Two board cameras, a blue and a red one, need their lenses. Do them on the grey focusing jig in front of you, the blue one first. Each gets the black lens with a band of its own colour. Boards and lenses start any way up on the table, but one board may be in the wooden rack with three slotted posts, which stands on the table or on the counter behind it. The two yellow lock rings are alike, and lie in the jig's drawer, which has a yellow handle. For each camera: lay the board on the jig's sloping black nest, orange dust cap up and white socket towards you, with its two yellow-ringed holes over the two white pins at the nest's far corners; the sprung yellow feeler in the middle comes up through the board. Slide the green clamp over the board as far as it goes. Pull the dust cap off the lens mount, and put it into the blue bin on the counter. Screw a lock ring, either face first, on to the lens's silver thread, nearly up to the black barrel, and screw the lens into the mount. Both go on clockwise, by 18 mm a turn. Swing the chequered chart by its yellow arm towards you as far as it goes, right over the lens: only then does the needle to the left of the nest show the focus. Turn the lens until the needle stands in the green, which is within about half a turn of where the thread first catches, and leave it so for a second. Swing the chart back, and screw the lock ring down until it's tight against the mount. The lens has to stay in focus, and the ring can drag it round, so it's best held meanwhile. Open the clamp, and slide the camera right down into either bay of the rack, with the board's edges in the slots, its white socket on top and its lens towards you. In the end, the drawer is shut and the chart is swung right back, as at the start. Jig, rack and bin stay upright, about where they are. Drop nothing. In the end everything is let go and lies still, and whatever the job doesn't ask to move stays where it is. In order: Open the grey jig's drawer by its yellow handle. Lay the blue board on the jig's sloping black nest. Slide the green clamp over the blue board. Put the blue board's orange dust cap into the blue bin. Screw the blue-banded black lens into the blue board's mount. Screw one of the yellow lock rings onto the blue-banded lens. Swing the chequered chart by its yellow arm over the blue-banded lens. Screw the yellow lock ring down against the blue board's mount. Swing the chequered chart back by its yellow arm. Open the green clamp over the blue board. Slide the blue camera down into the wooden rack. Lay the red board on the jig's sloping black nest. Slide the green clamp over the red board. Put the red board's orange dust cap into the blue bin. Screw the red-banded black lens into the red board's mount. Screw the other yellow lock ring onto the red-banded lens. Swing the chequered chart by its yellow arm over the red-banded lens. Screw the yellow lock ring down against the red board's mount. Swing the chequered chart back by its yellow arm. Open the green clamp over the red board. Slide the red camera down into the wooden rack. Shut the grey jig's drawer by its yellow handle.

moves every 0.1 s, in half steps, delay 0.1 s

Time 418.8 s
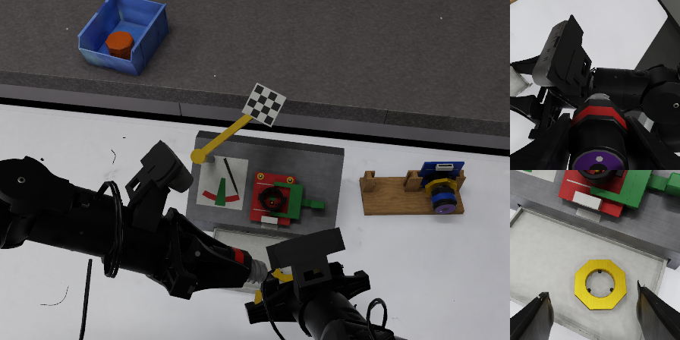C555 R510675332476568570595503530056 L494628312584554502538445426034

R501522528502502498500
R502526530
R501522526
R504520522500504500500
R505518517
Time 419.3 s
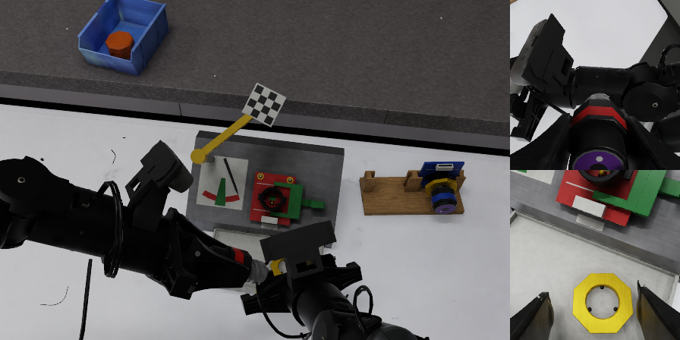C555 R508679336476567570595502531056 L494628312584554502538445426034

R507518517500504500500
R507518515
R507516515
R507510513
R506504511
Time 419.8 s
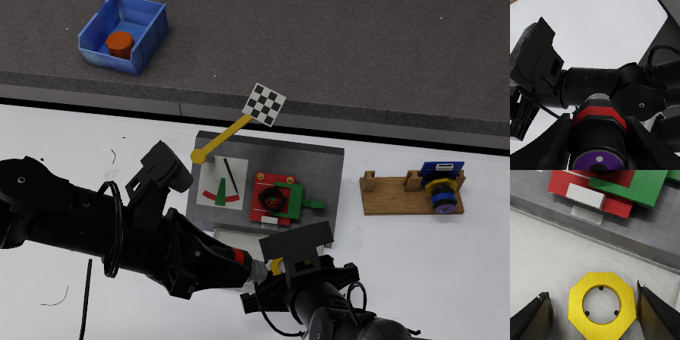C555 R508683337477569569595502530056 L494628312584554502538445426034

R506500511
R506500511
R506500509
R506500509
R505500507
R503500506
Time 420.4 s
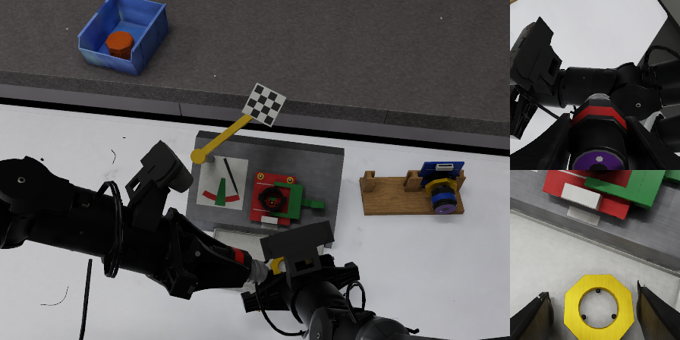C555 R509683338477568570596502530056 L494628312584554502538445426034

hold
hold
hold
hold
R500500500498502500460 L500500500462476501490
R500498500498502500460 L500500500423454500490
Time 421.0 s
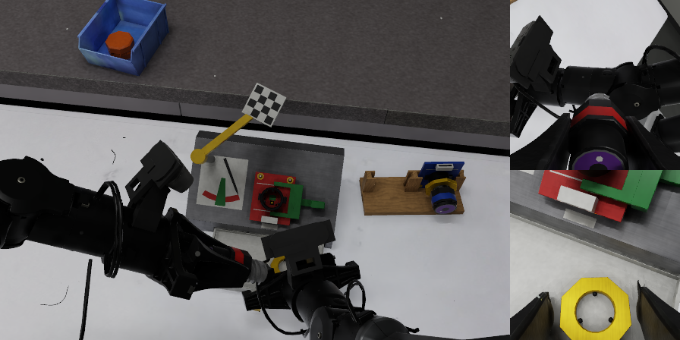C555 R509683339477568570596502529051 L494628312584554502538444427034

R500500500498502500460 L500500502394436500490
R500502498498500500460 L498500500384430500490
R499502496498500500460 L498500500382428500490
L500500500382430500490
R500496490492502501490 L500500500382430500490
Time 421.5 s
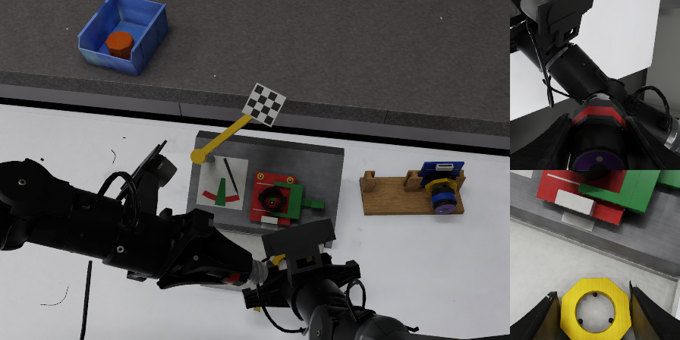C555 R509683339478568570596502528045 L494629312583556501556417502034

R503490483486504503490 L500498498382430500490
R503470471483506509490 L500500498382428500490
R503454463483506519490 L498500498382428500490
R507444452481508528490 L499498496382428500490
R515450440478512533490 L499496494382430500490
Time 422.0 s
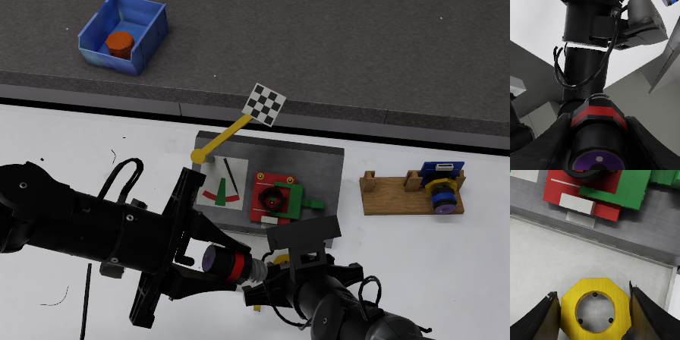C555 R509678336476571566596510525045 L494630311583556498531456584034

R521458429472516536490 L500490498405448491490
R522464423469520538490 L502484502430464485490
R523468416467522541490 L501486504452478481490
R522472412465524539490 L499492506457482480490
R519478407464524537490 L498500509457484480490
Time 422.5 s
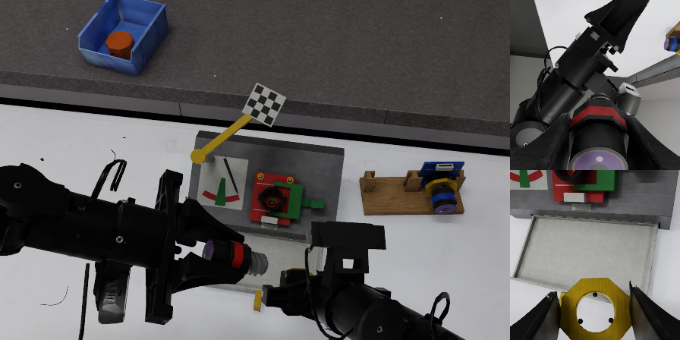C555 R512667325466573560594533512045 L494628312587550498500504600034

R520484403462524538490 L498502509459486479490
R515500426470514524490 L498498502471492485490
R513504426470512522490 L498496502470492483490
R513502418466516525490 L497496505468492482490
R511506429469514520490 L498496500473494485490
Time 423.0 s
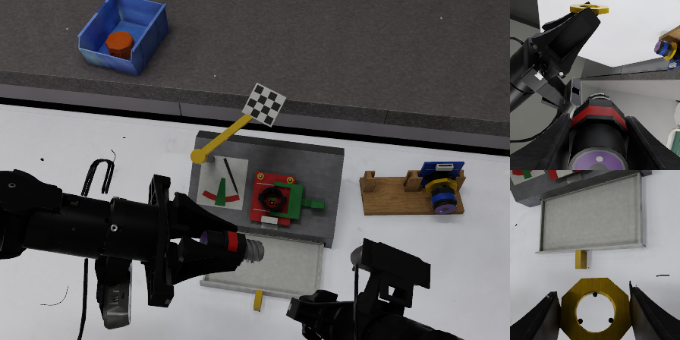C555 R516658310458574553583555490045 L493630316592540501488526596034

R510508421468516522490 L496502501473494487490
R510508415464516525490 L494506501471494487490
R508506411459520530490 L497504496475498488490
R501506416455522533490 L500496490484502491490
R491506430454522535490 L505490483490506492490
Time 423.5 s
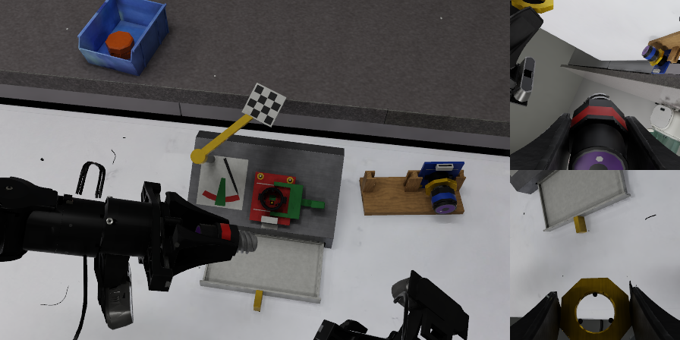C555 R519653297452573548569565470045 L491632319593536504481539590034

R483506442454520535490 L505488481492508491490
R474502458452520538490 L505488481492508491490
R467498467452518539490 L504488479493508493490
R461490485453516543490 L505490483495508495490
R455480498456516545490 L504494489495504497490
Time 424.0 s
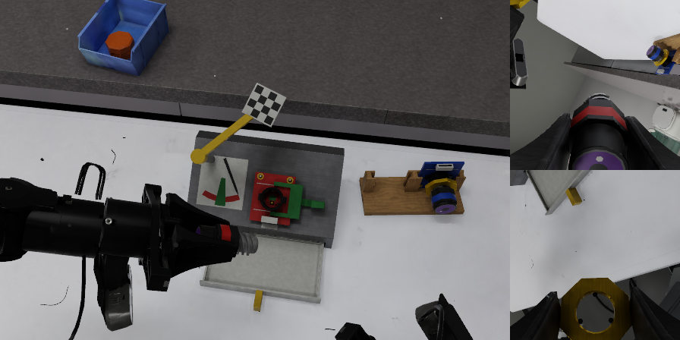C555 R518650291443571541548569447045 L491632318594534502483542589034

R450476516456514547490 L503496493
R448476524454512549490
R448474536455510551490
R449472540457510553490
R452470546459508554490
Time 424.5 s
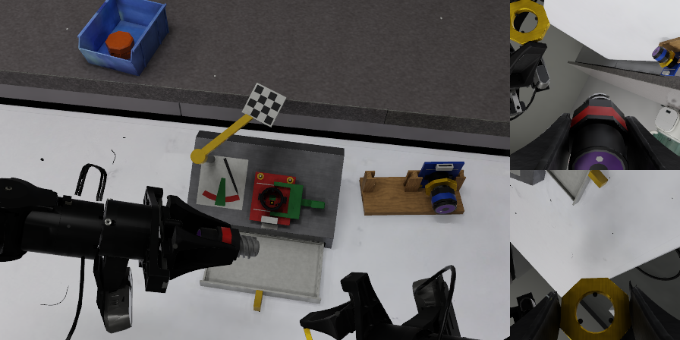C555 R512643299431562537522567429045 L492631317594533500484544588034

R452466550462508556490
R458462557462508558490
R461462554466506557490
R468468535472502548490
R473474528478500543490
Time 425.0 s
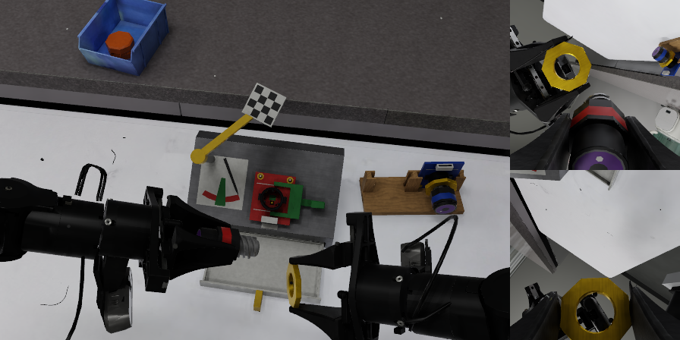C555 R508638314421549537497557418045 L492631317594533500484544588034

R474476523479498541490
R474478523481498538490
R474478513482496536490
R468478502486494531490
R462480495487492527490
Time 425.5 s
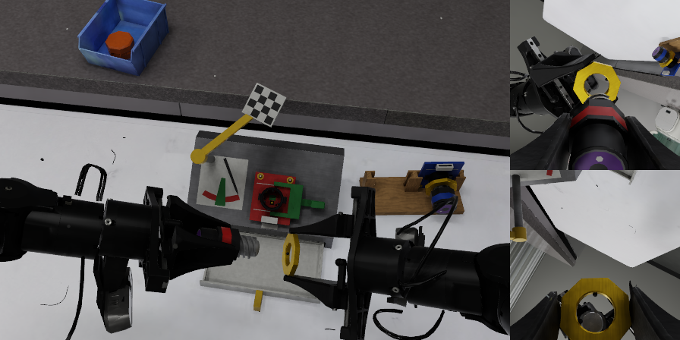C555 R508638322418543538486550414045 L492631317594533500484544588034

R460480491488492525490
R463480489490490524490
R463478485490490522490
R460476481492490522490
R457474480492490522490
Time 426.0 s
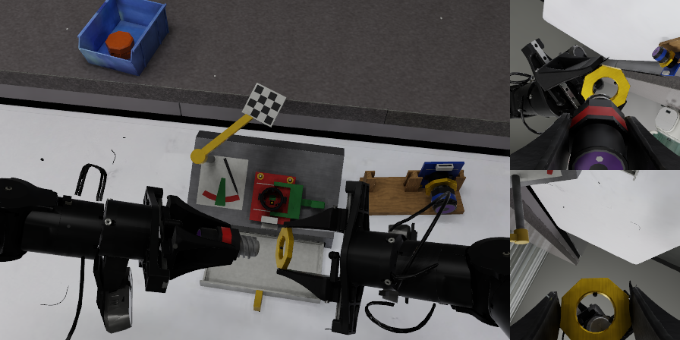C555 R506638323418542538484548414045 L492631317594533500484544588034

R461476479492490522490
R468476482492490522490
R472476483492490522490
R472476483494490522490
R474476480494490522490
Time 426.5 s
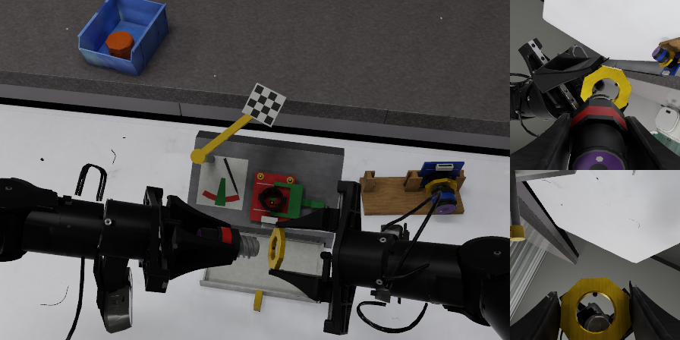C555 R504637323417542538484547413045 L492631317594533500484544588034

R474478480492490520490
R476480480493490518490
R480484481495490515490
R485488485498492511490
R492492487499494506490
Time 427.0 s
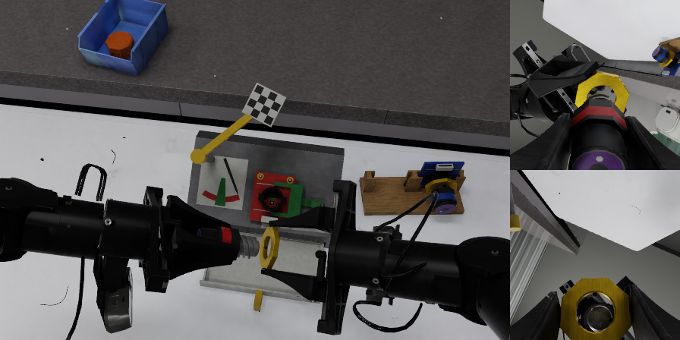C555 R502636322414538536483544412045 L492631317594533500484544588034

R497496493
R499500494
hold
hold
hold
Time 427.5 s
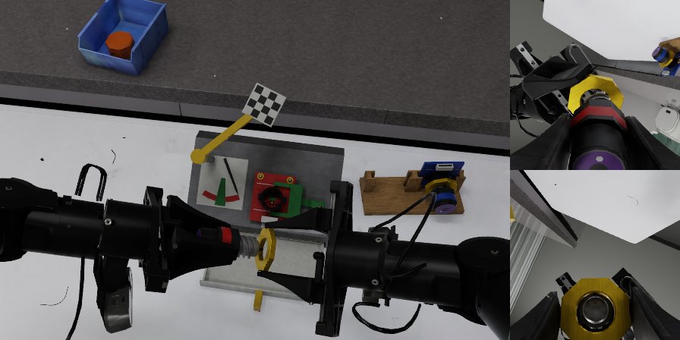C555 R501634321412535533484543411045 L492631317594533500484544588034

R498504500499500496490
R498508502499502492490
R496504503499502492490
R496500503
R499496504
R501494506
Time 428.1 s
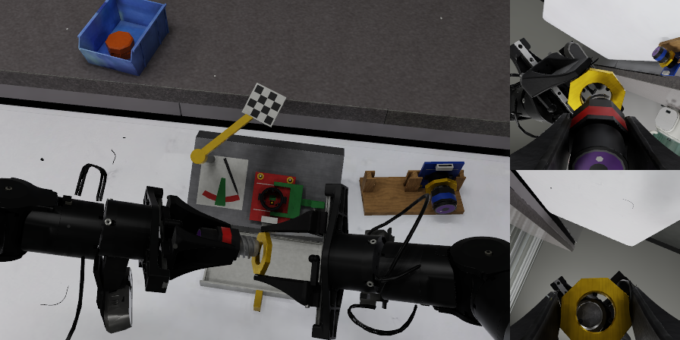C555 R500635321413537532485542411045 L492631317594533500484544588034

R501494508
R503494507
R503494507
R503494506
R503496506
R502496502
